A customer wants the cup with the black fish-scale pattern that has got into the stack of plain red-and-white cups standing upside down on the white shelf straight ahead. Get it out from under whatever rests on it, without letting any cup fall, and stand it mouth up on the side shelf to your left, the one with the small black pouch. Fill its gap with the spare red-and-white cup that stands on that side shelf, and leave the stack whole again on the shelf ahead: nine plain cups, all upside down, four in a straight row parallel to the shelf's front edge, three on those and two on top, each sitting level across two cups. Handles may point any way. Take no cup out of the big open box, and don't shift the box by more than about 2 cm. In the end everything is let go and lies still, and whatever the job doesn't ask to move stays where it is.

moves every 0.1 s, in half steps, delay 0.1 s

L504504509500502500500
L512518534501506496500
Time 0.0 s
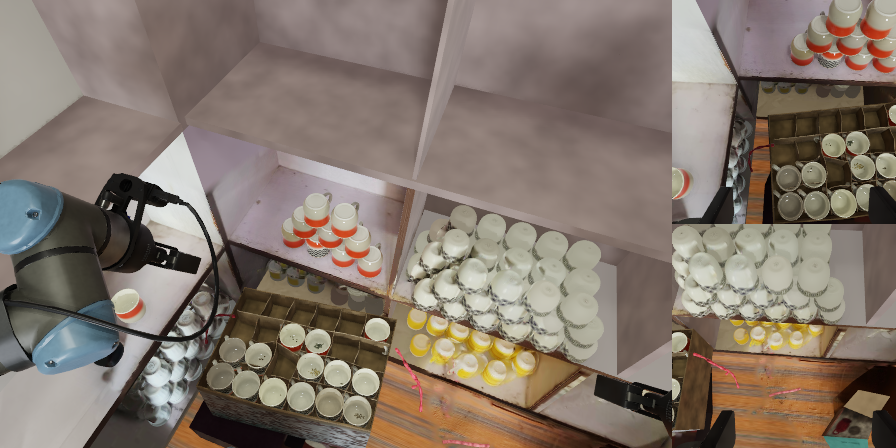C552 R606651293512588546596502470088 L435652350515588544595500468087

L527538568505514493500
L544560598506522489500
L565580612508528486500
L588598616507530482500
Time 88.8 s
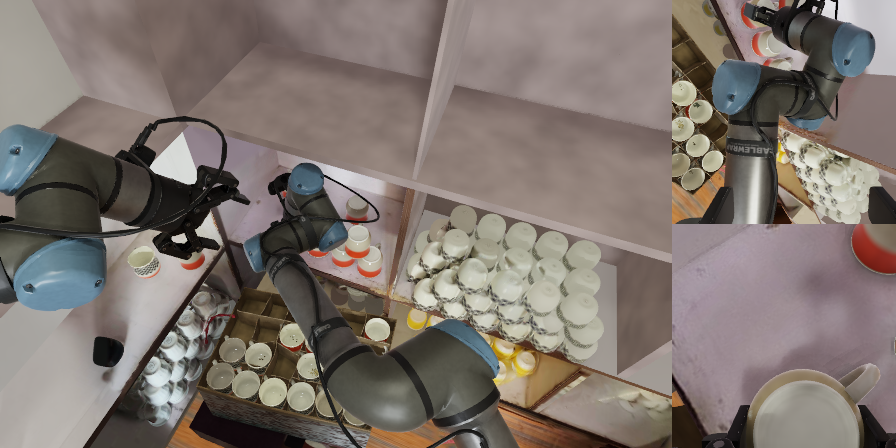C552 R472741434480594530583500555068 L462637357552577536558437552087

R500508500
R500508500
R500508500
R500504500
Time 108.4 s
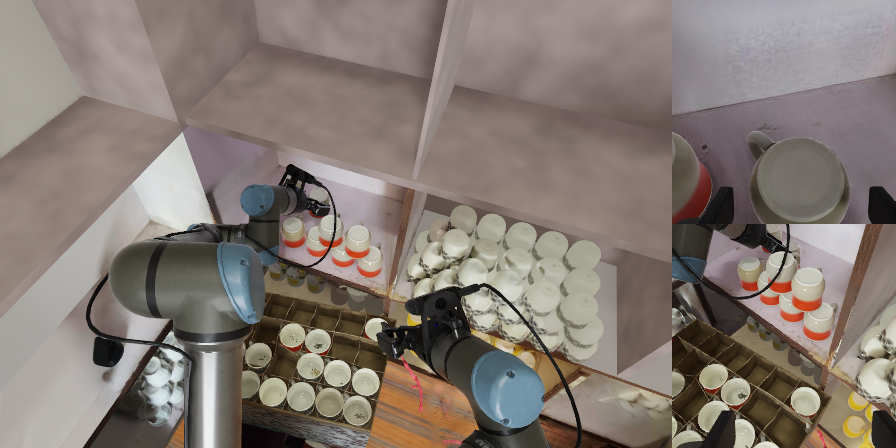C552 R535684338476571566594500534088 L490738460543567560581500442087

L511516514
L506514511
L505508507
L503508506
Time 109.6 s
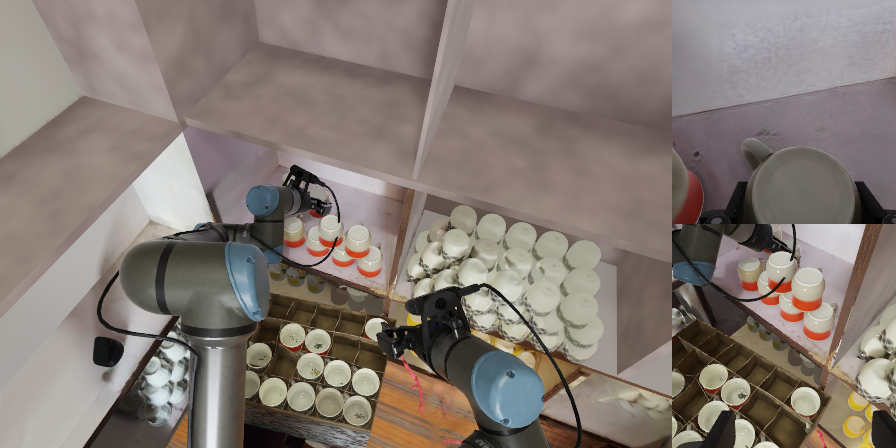C552 R535684338476571566594500534088 L492741463543567561582500442068

L492470491500504500490
L488458492500506502490
L481440483500512502490
L474428478500516502490
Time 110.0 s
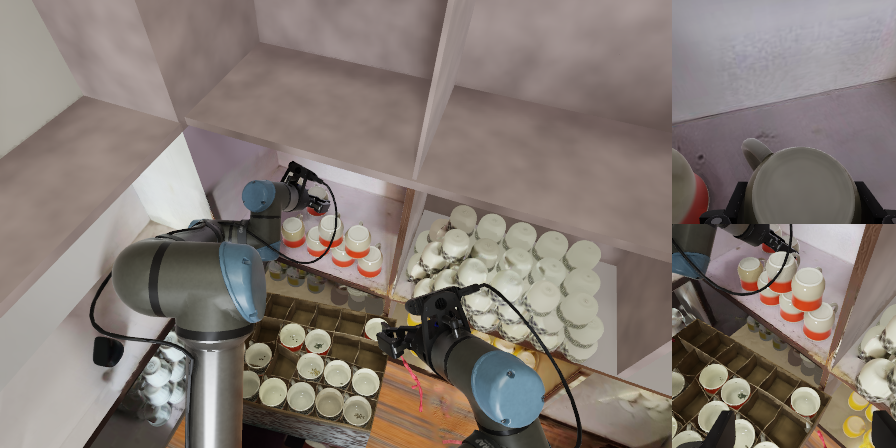C552 R535684338476571566594500534088 L491736461545567559579500439068

L464408470500520502490
L461398464502524502490
L464408468502522502490
L471428475502518502490
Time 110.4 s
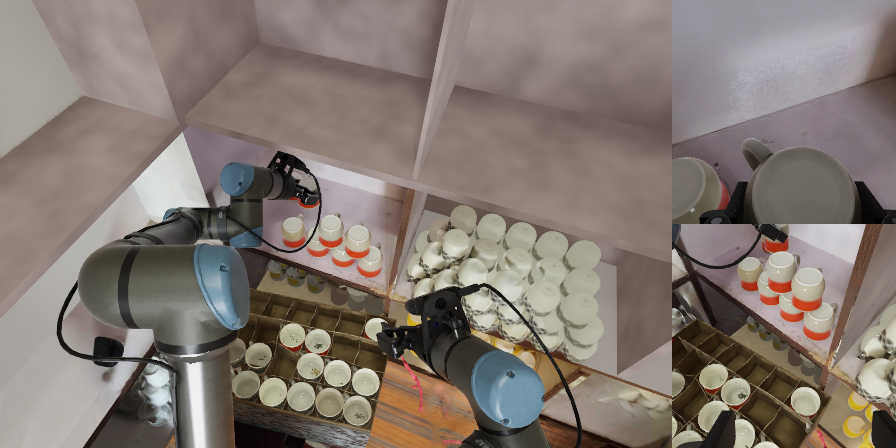C552 R535684338476571566594500534088 L485721456551568553571501429068

L484462489500508502490
L493482495
L498496500
L500496500
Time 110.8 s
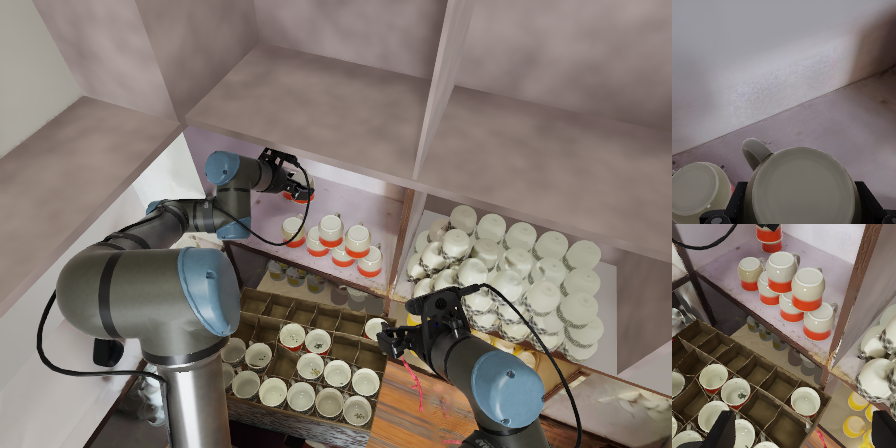C552 R535684338476571566594500534088 L482714453553568550567502425068

L500496500
L500496500
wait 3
L499502486500506500490
L499512449498518500490
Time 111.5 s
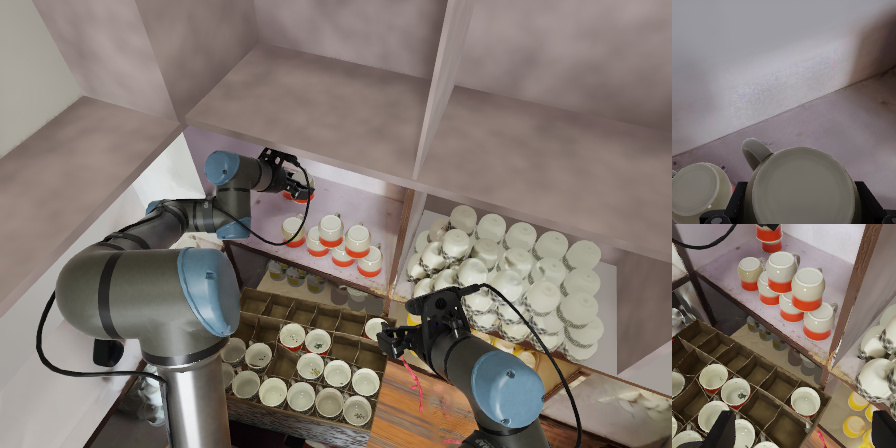C552 R535684338476571566594500534088 L482714453554568550567502425068

L499520405498532500490
L500524376500540500490
L500518378502538498490
L500510413501526496490
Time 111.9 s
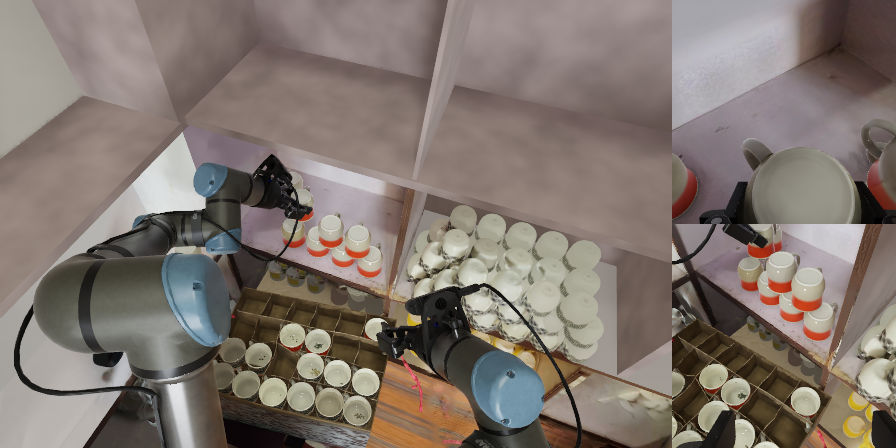C552 R535684338476571566594500534088 L482717436562568538551502414068

L501504459500512498490
L500502490
hold
hold
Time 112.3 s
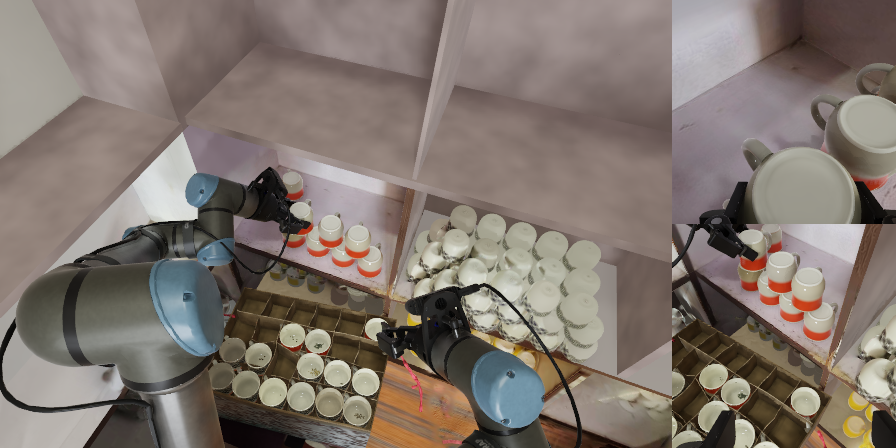C552 R535684338476571566594500534088 L482718428566568533543501410068

hold
L502504502500504498490
L505508505500506498490
L507512507500508498490
L507516507498508498490
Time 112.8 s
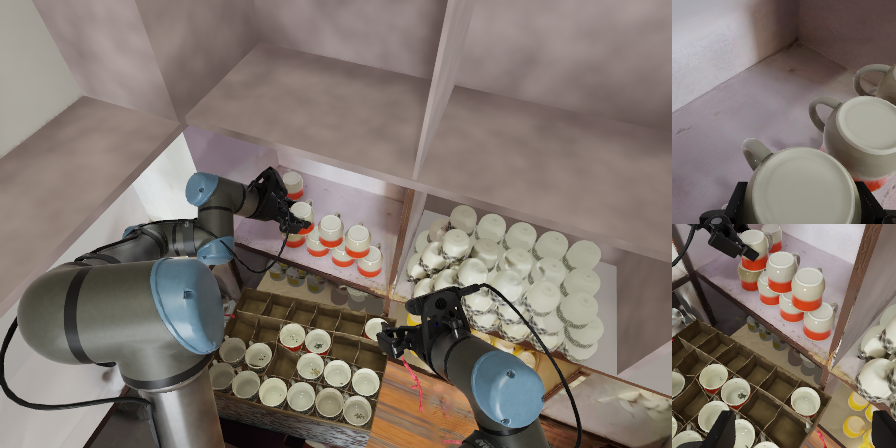C552 R535684338476571566594500534088 L483719428567567531541501409068

L509518503498508498490
L507518503498508498490
L504516501
L502514502
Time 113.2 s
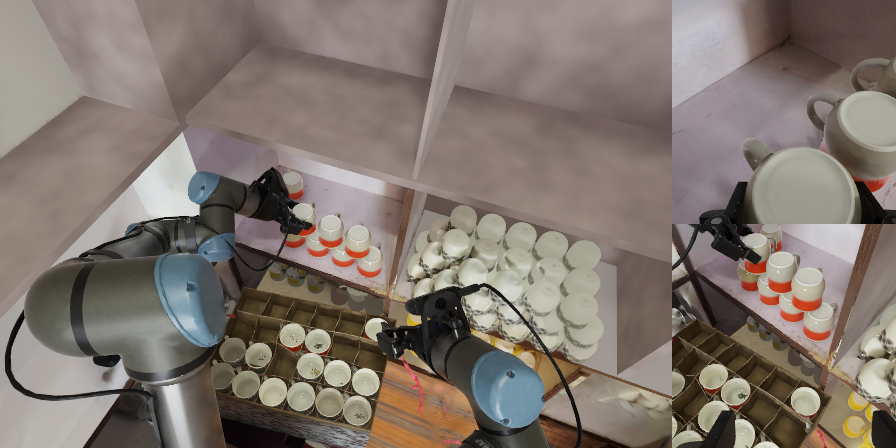C552 R535684338476571566594500534088 L484721429569567527537500407068

L500512500
L500512500
L500510500
L500510500
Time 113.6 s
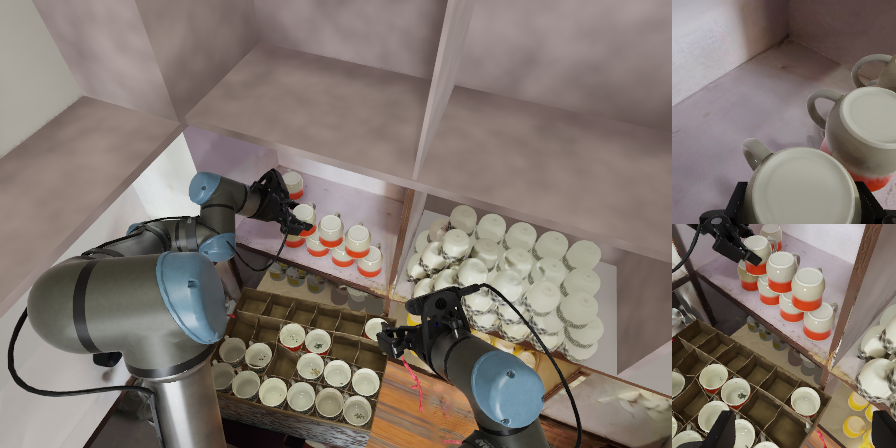C552 R535684338476571566594500534088 L484722429569567527536500407068

L500506498500500500519
L500504498500500500519
L502504498500500500519
L500502500500500500513
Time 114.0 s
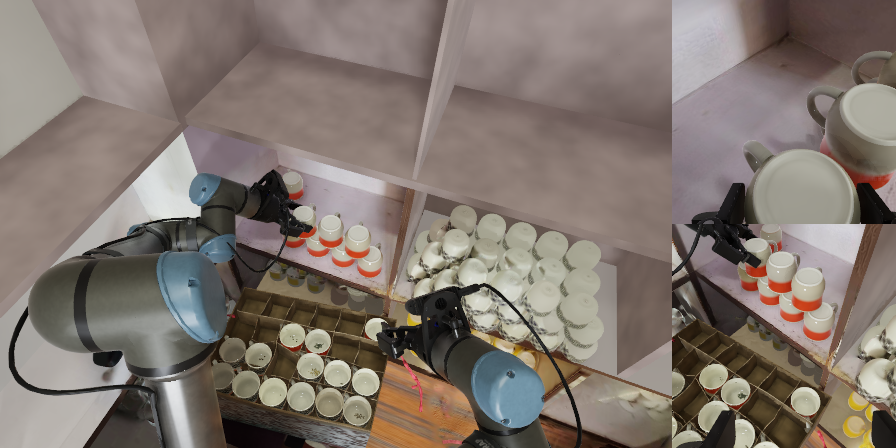C552 R535684338476571566594500534088 L484723429569567527536500407081

L496494499
L489490494
L480476489500496500500
L475470486502492500500
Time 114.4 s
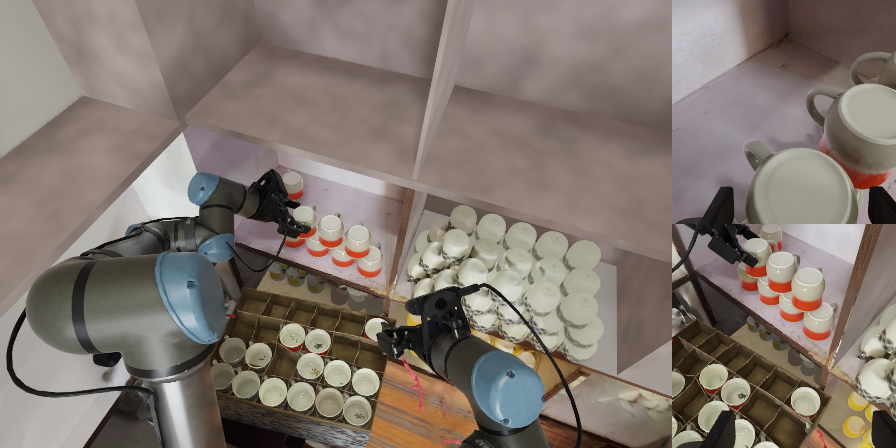C552 R535684338476571566594500534088 L483722429569567527536500407087

L472460483504480499500
L472460479506474499500
L475460474508464497500
L477464474508460497500
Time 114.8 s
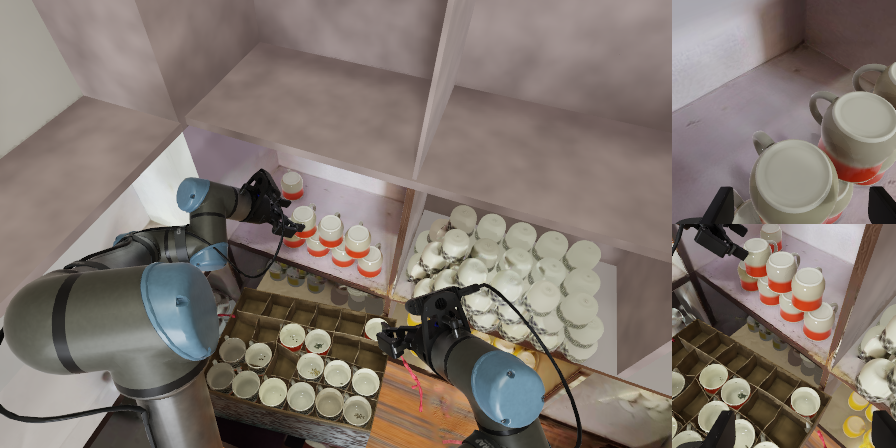C552 R535684338476571566594500534088 L479715425566565537548502412087

L486474478508462497500
L491480485506472499500
L499492492504486499500
L499494496
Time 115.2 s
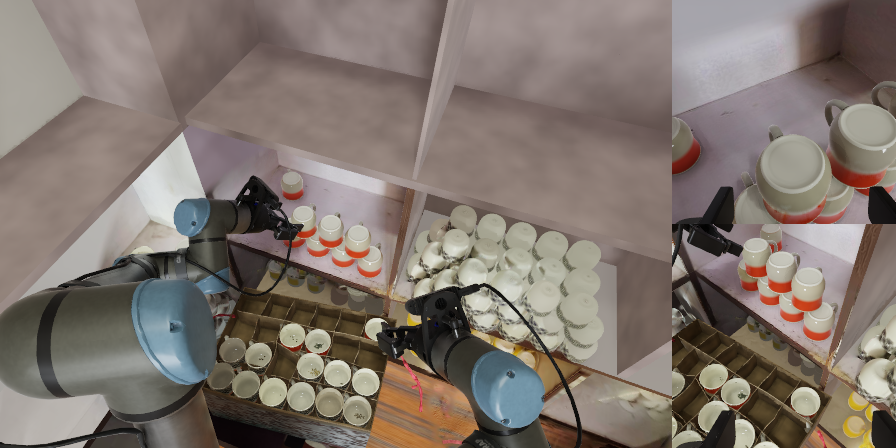C552 R535684338476571566594500534088 L476711422557562553565505424087

hold
hold
hold
L490506500498496500500
L462524503496482503500
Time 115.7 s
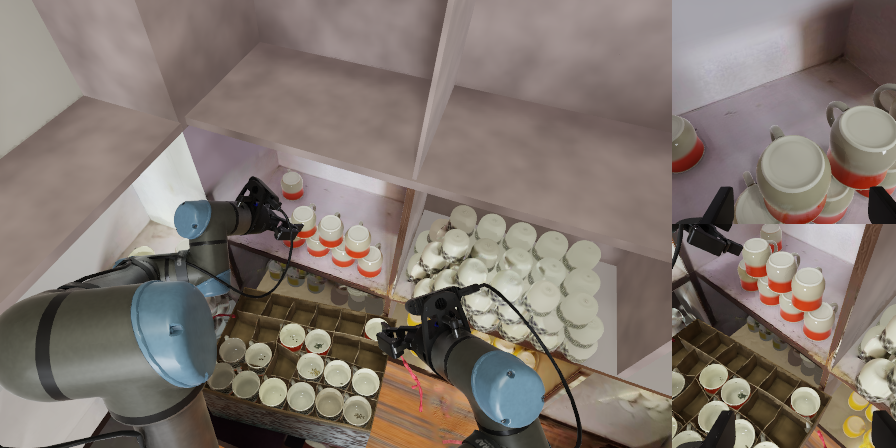C552 R535684338476571566594500534088 L476711422557562554566505425087

L421544504495462505500
L380562501495444507500
L348570493495430507500
L328566481497420505500
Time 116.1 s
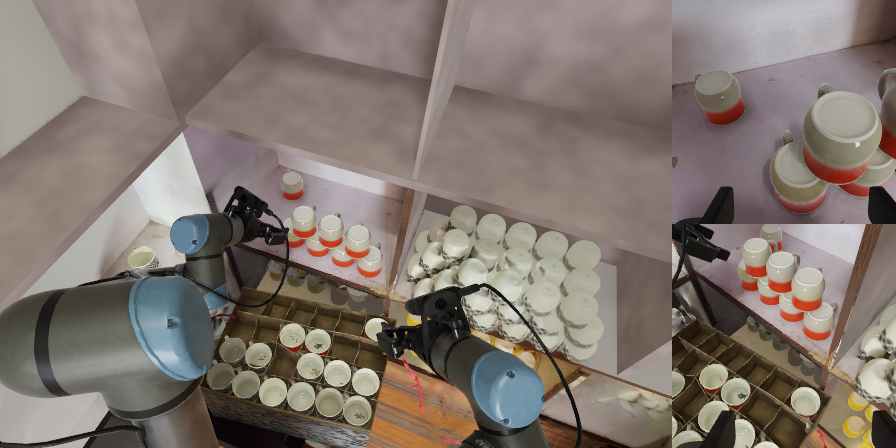C552 R535684338476571566594500534088 L460718422539565565583506444087

L319554466500414502500
L320538449506414499500
L332524439512420498500
L356512435514430497500
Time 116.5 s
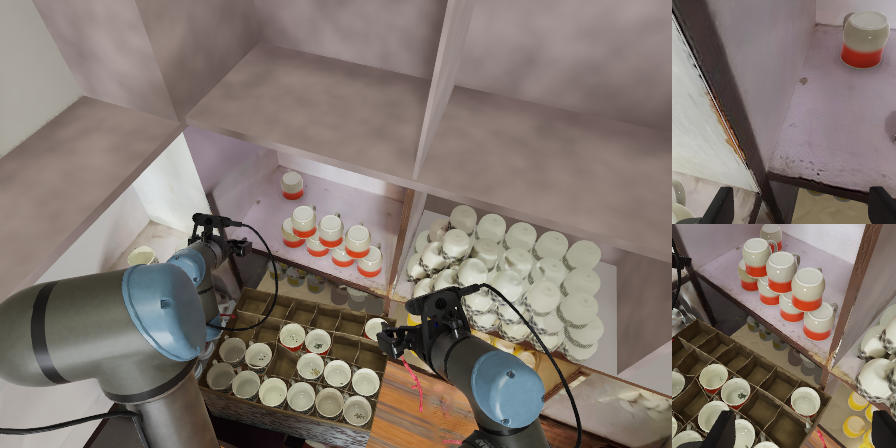C552 R535684338476571566594500534088 L428727415500564577600507494087

L390506441512444498500
L431502458508464499500
L470502481504484499500
L491502496
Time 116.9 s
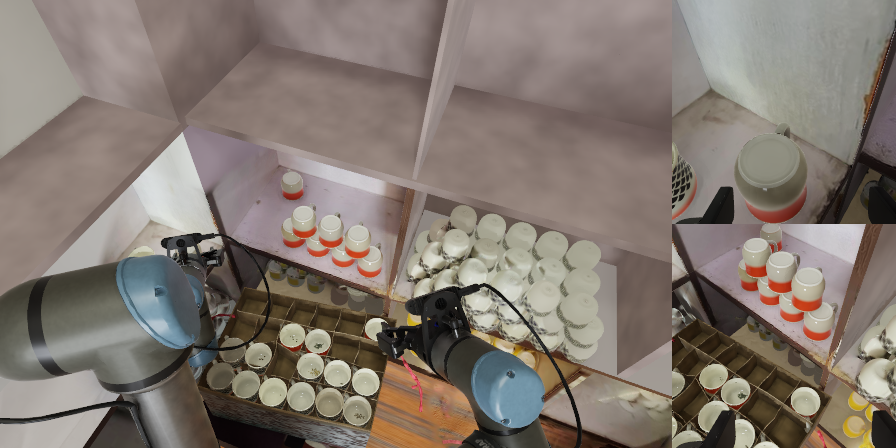C552 R535684338476571566594500534088 L410728406476559577596505526087

hold
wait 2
L494506501502496500500
L490508502502494498500
L484516503503488495500
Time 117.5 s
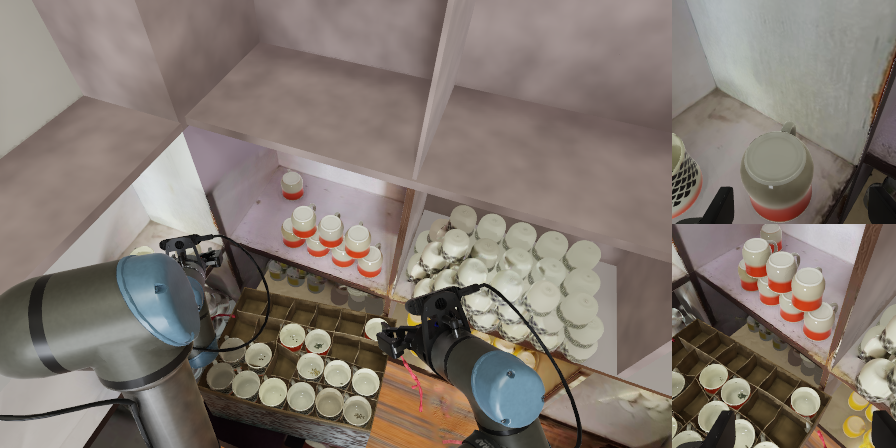C552 R535684338476571566594500534088 L409729405475559577596504528087

L481520506503486495500
L483520505504486497500
L488516512502492498500
L489518516502494498500
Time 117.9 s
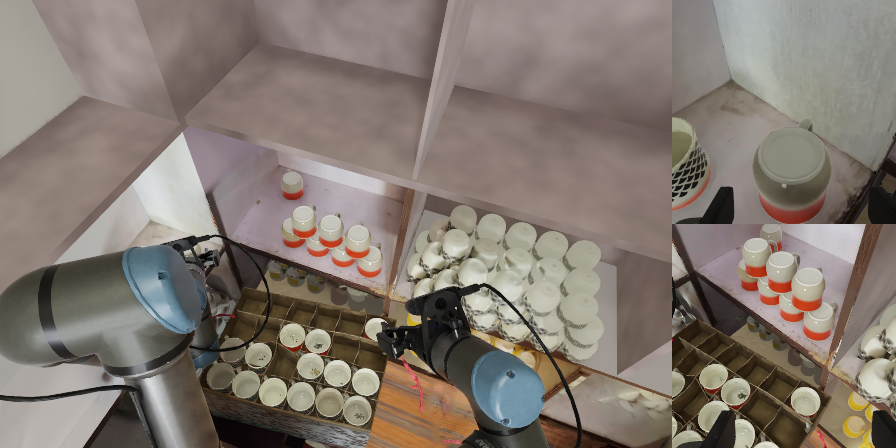C552 R535684338476571566594500534088 L406732406470558576593502536087

L486522521
L486518515502496500500
L489516518
L489516520
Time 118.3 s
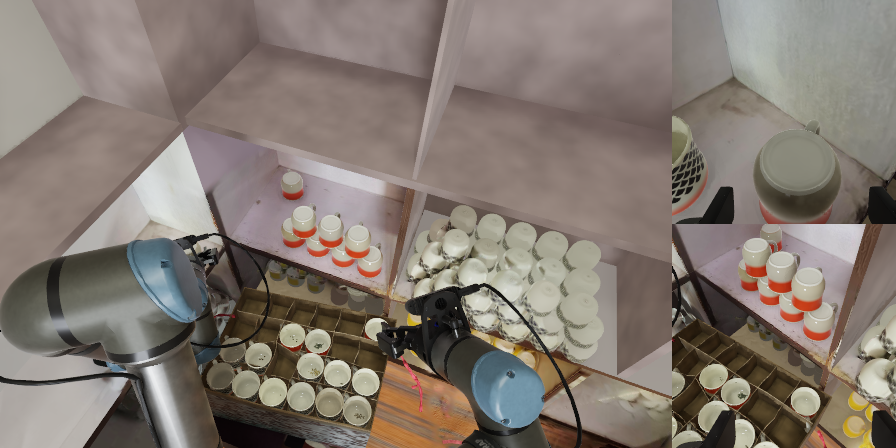C552 R535684338476571566594500534088 L404735409469557576593501538087

L489520526
L491514520
L491514520
L491514518
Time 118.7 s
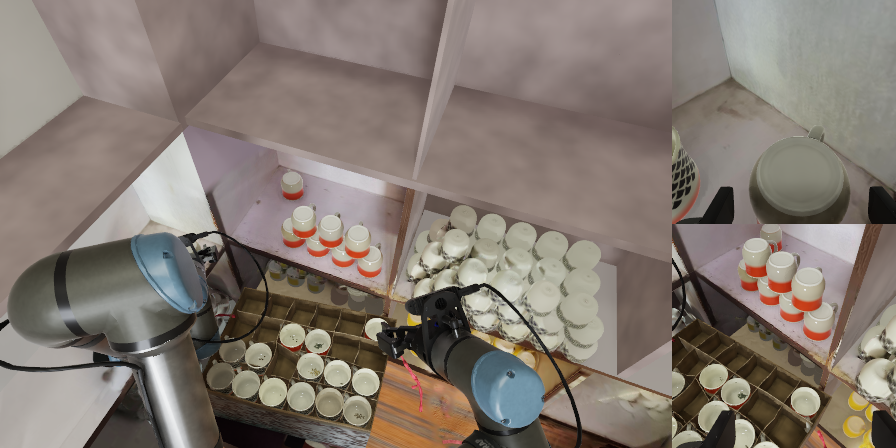C552 R535684338476571566594500534088 L402738413468557576592500538087

L491516518
L494512513
L496508511
L496506509
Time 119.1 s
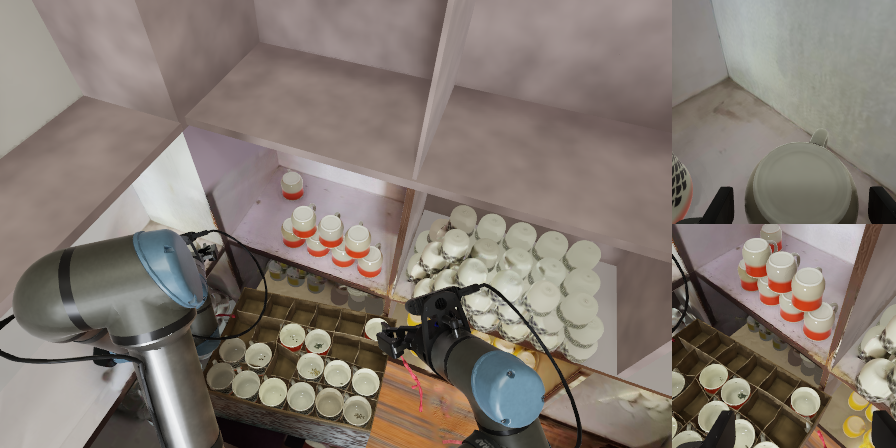C552 R535684338476571566594500534088 L401740416468557576592500538087

L497502505500498500460
L498502502500498498460
L500502500500498498460
L500500502500500500474
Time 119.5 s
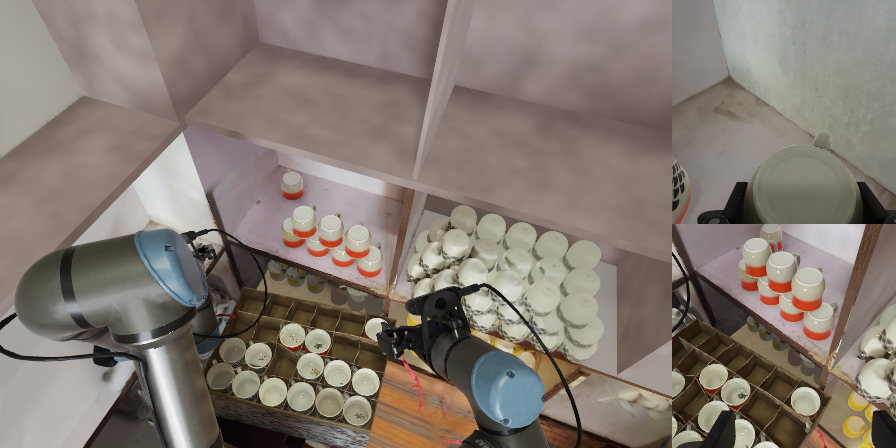C552 R535684338476571566594500534088 L400741417468557575592500539069

L500500500500500500475
L500500500500500500475
L504492499500500500475
L506484497
L511470496
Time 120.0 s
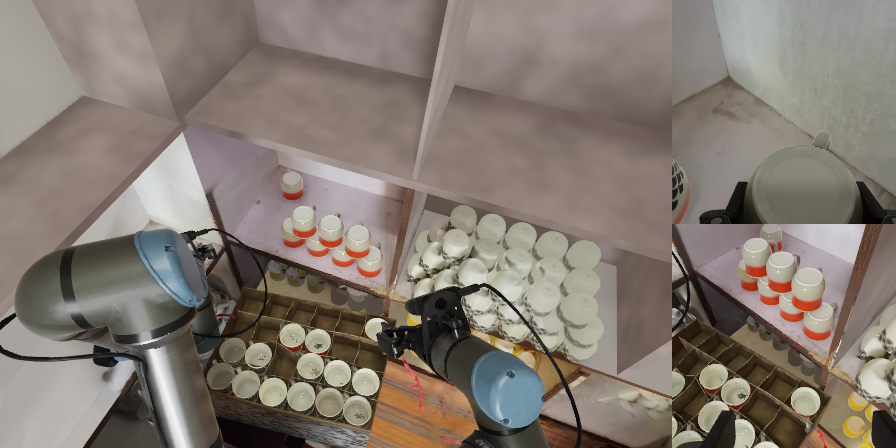C552 R535684338476571566594500534088 L401740417468557575592500539068

L517464493
L528446489
L536434485
L549414481
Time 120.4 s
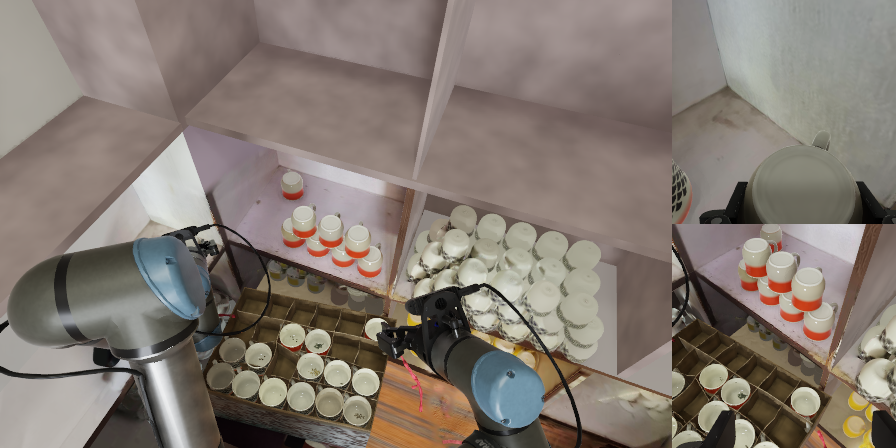C552 R535684338476571566594500534088 L404733415468558575592500539068

L557404477
L562396474
L562396474
L562398474
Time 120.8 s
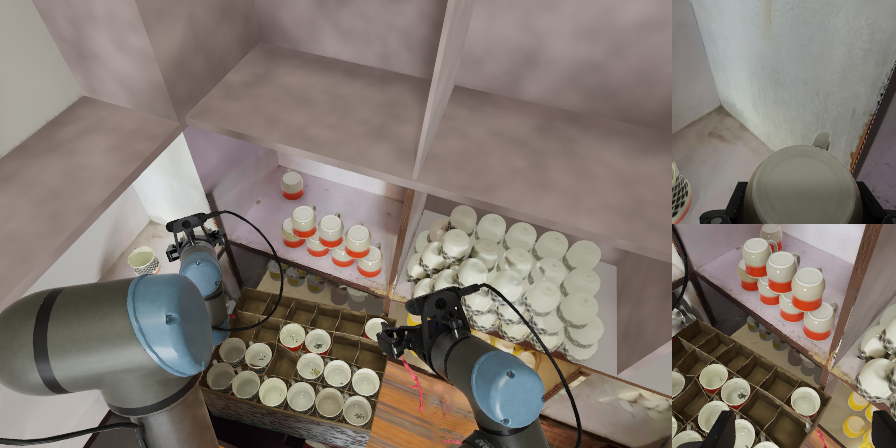C552 R535684338476571566594500534088 L415716411468558575592500539068

L562400474
L551416479
L541432482
L521464492
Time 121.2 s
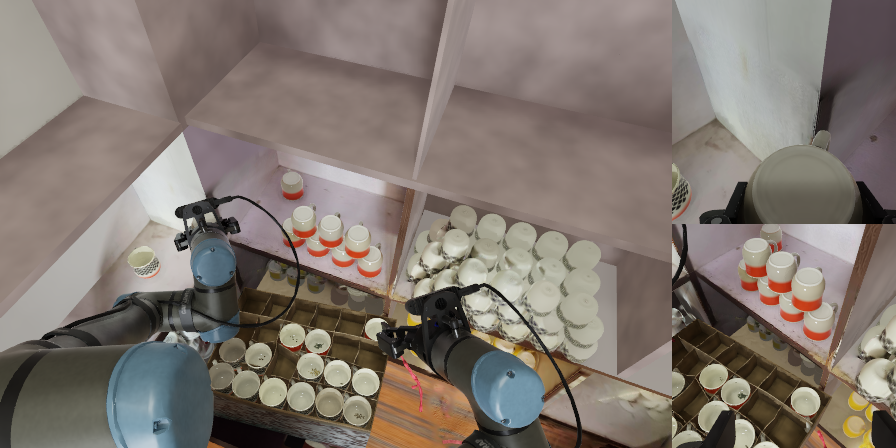C552 R535684338476571566594500534088 L425700407468558575592500539068

L510482498
hold
hold
L544502518500514500490
L657508557498544500490
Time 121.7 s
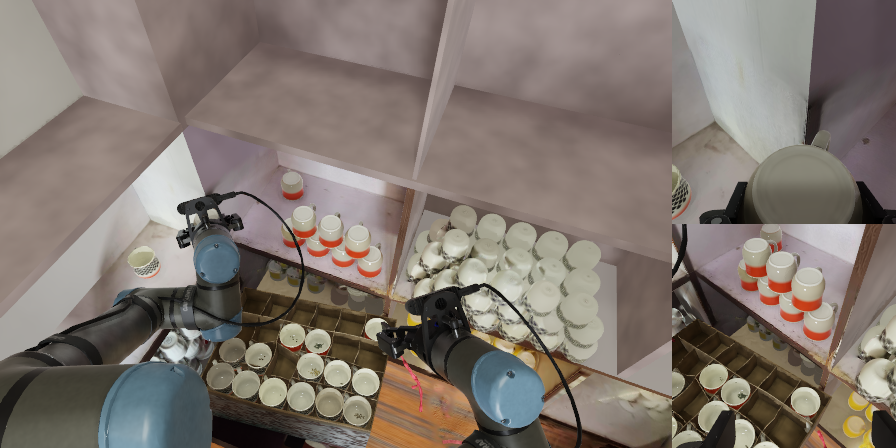C552 R535684338476571566594500534088 L428697406469557576592500538068

L804516585498582498490
L741512560498564498490
L776518531500572500490
L785518503502572502490
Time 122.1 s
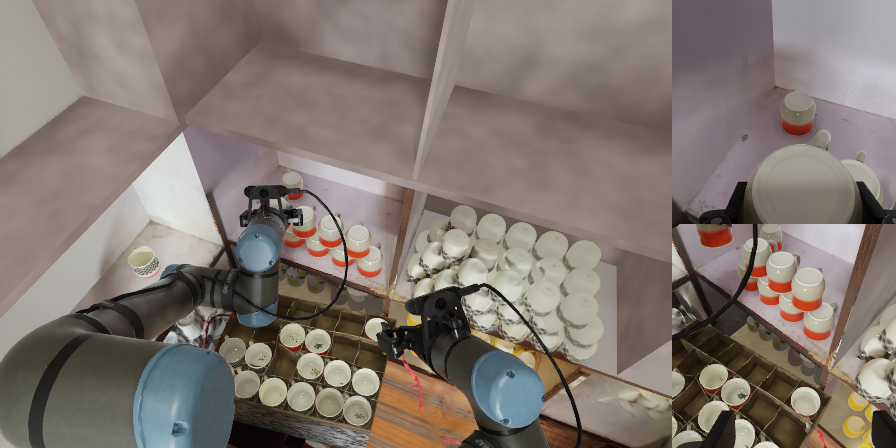C552 R535684338476571566594500534088 L469699418500558581600500500068

L750514499502562500490
L640508489502536500490
L548504495500512500490
L538502495500510500490
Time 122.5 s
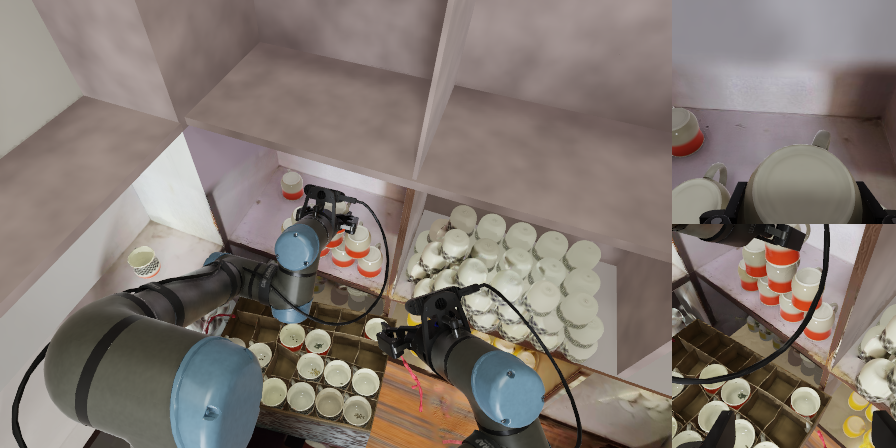C552 R535684338476571566594500534088 L506701417526558577595500468068

hold
hold
hold
hold
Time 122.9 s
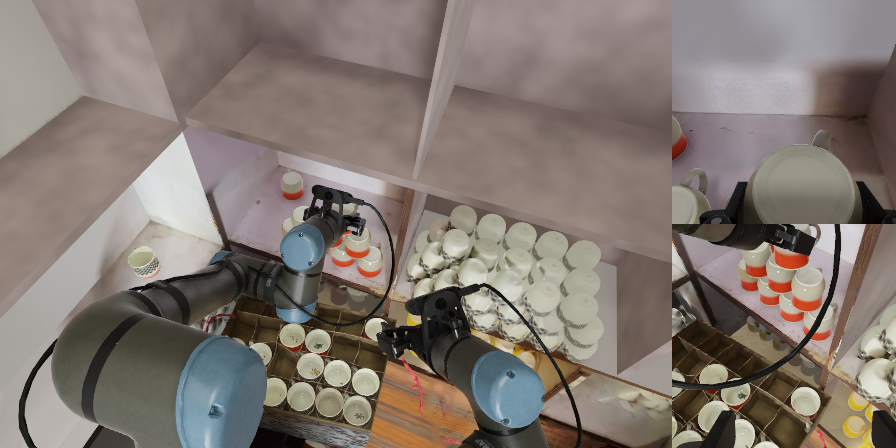C552 R535684338476571566594500534088 L509701417528558577594500466068

L503506506
L506514511
L506520513
L505518507
L505514503
L505512503
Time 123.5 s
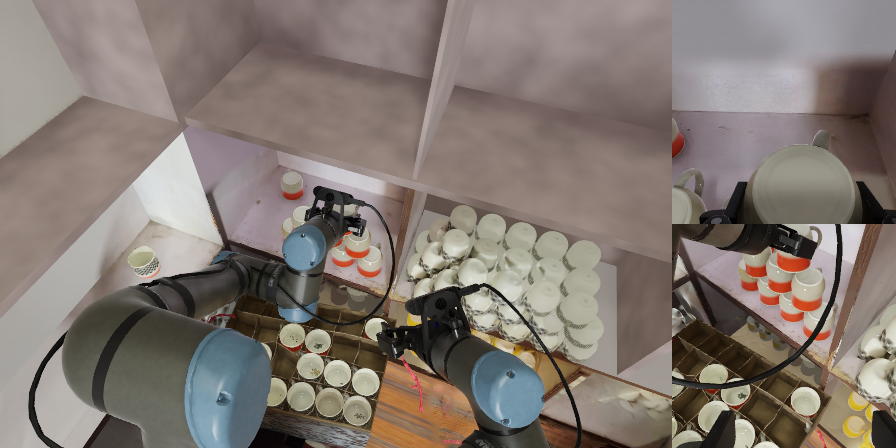C552 R535684338476571566594500534088 L509704419528558577594500466068

L502510502
L502508502
L502506500
L500508500
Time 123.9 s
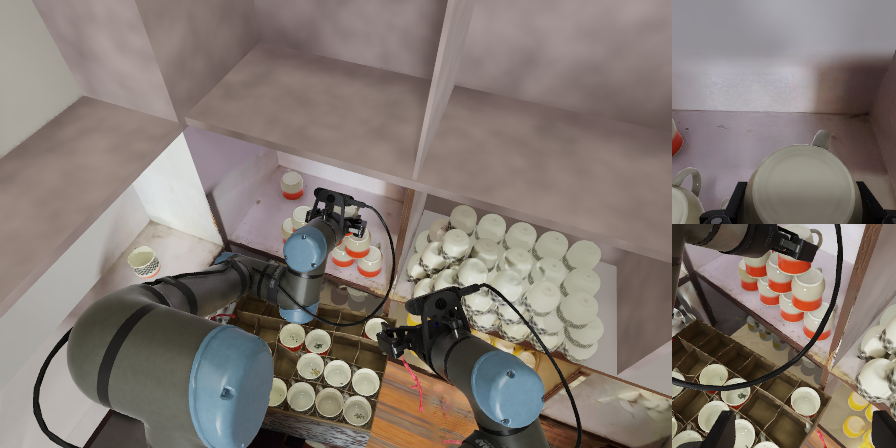C552 R535684338476571566594500534088 L509705419528558577594500466068

L500504500500500500519
L500502500500500500519
L500502500500500500519
L500502500500500500513
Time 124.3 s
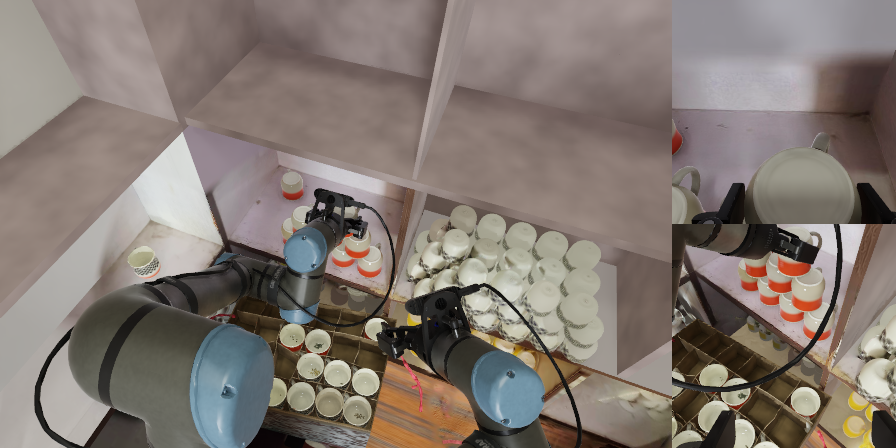C552 R535684338476571566594500534088 L509706419528558577594500466081

L499496494
L496492489
L491480483502500500500
L486472480504500499500
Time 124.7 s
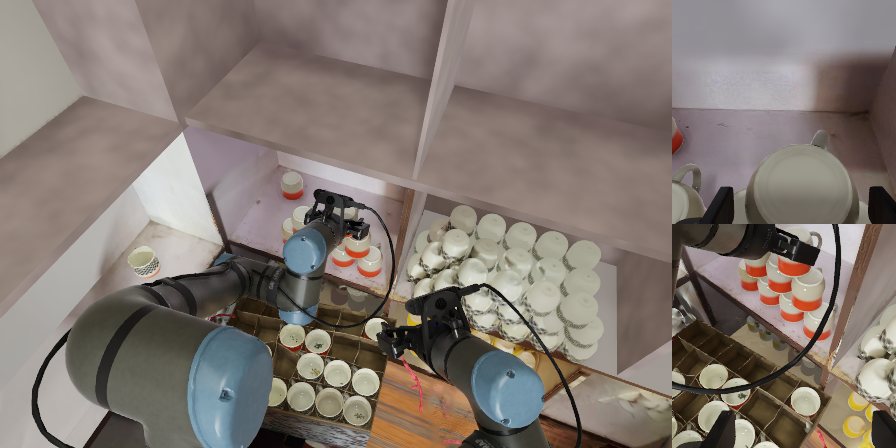C552 R535684338476571566594500534088 L509705418528558577594500466087

L474456480509500496500
L466442482513500494500
L454424494520500488500
L448414503524500487500
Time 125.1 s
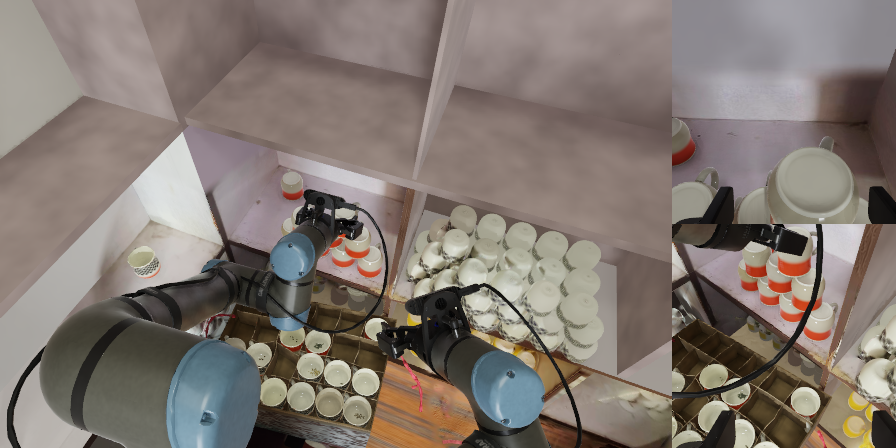C552 R535684338476571566594500534088 L504697414529552580594499466087

L451424511524498487500
L461440511521498490500
L479468508511500494500
L491486504
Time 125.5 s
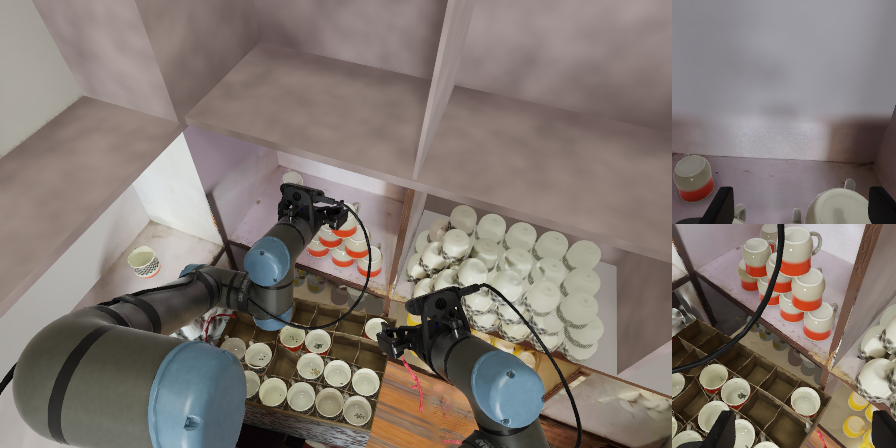C552 R535684338476571566594500534088 L496685416532538587594497467087

hold
hold
hold
L495508517498498500500
L479532561494496503500
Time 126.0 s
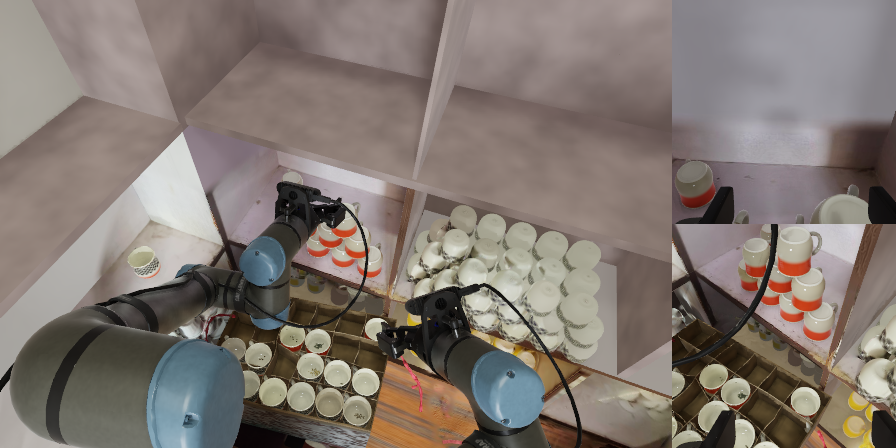C552 R535684338476571566594500534088 L496684417533537587594497466087

L453568622491490506500
L425606670487488506500
L405638690485486507500
L390656687483486507500
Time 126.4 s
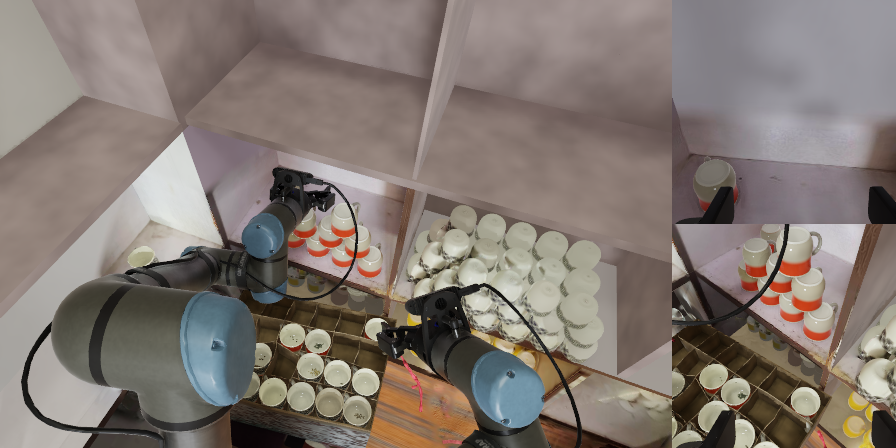C552 R535684338476571566594500534088 L486697439526544586596498472087

L389658662483486507500
L403634623487488504500
L433594577490492502500
L469544532
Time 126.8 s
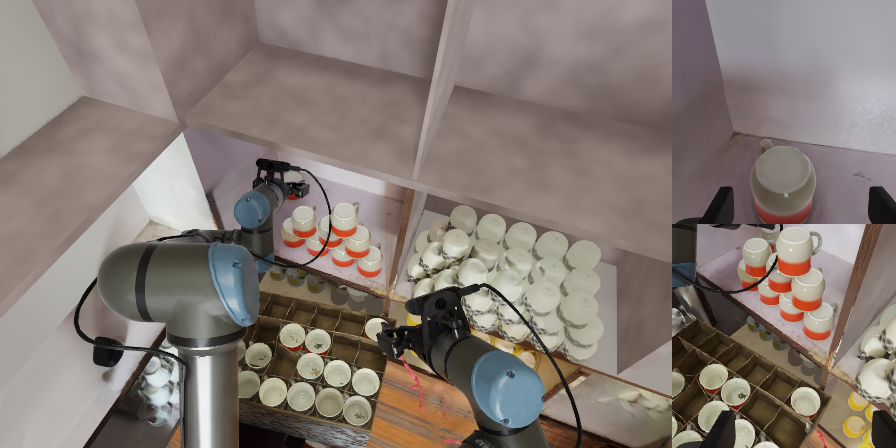C552 R535684338476571566594500534088 L468723467518552583598499480087

L492512510
hold
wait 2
L500508500504502499500
L502516500506506499500
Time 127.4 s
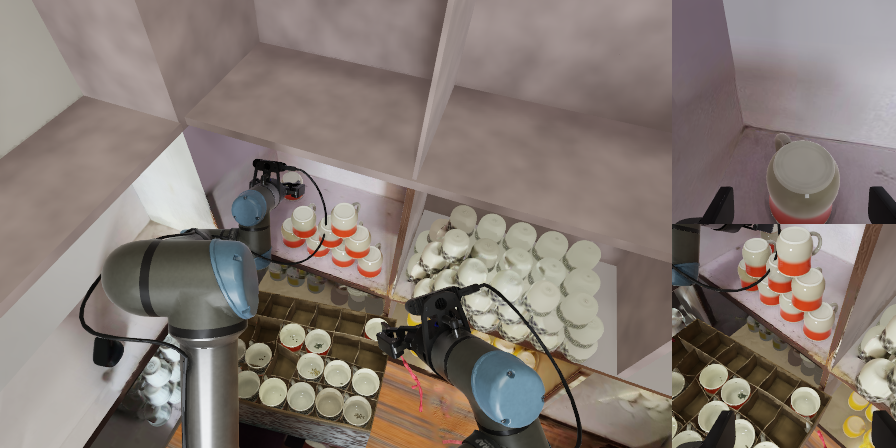C552 R535684338476571566594500534088 L465727469517553583598499481087

L504524499508508501500
L504526501506508501500
L505528505506506499500
L506526511506506499500
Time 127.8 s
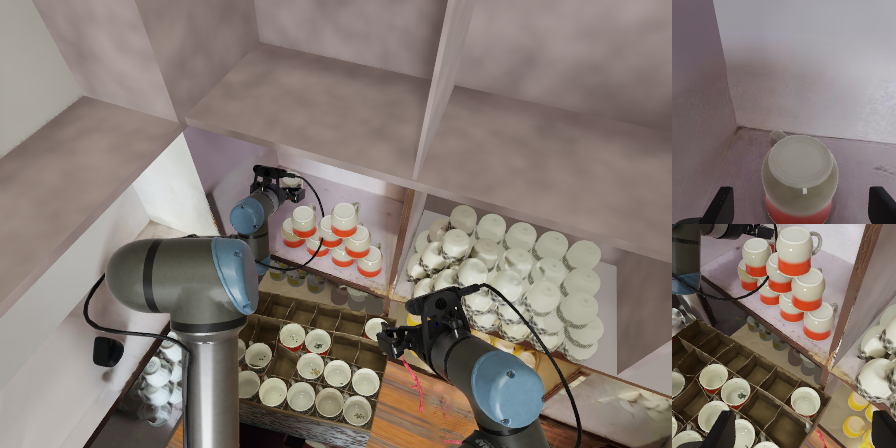C552 R535684338476571566594500534088 L466730469521550584597500476087

L507522517504504499500
L506520521
L506518523502502500500
L508518523
